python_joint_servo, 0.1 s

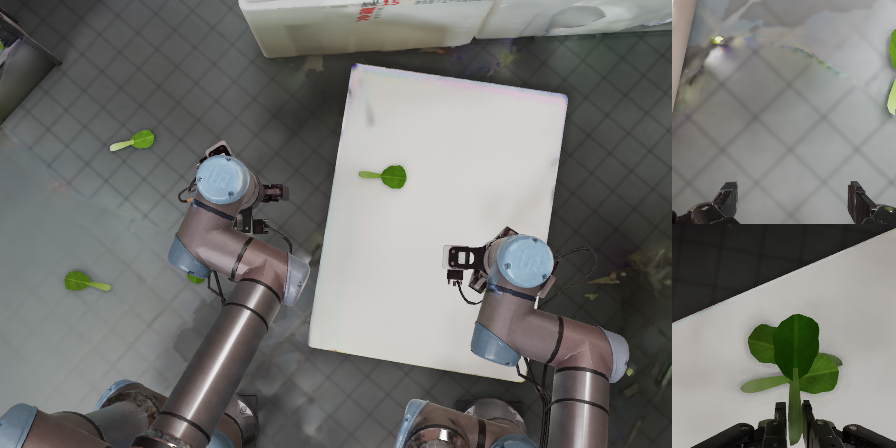R joints 74 -103 133 -120 -91 -73, 367 -248 119, 0 0 -100, -85 53 0, 15. L joints 66 -82 119 -126 -90 -26, 485 212 84, 0 0 -100, -5 100 0, 88. Camera 381 -3 1340, 4 4 -100, 2 -100 -4
right.servo_j([1.292, -1.790, 2.319, -2.092, -1.581, -1.273])
right.gripper.move(0.015)
left.servo_j([1.153, -1.428, 2.072, -2.203, -1.570, -0.453])
left.gripper.move(0.088)

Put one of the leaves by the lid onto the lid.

right.gripper.move(0.000)
left.servo_j([1.313, -1.555, 2.283, -2.287, -1.566, -0.112])
left.gripper.move(0.087)
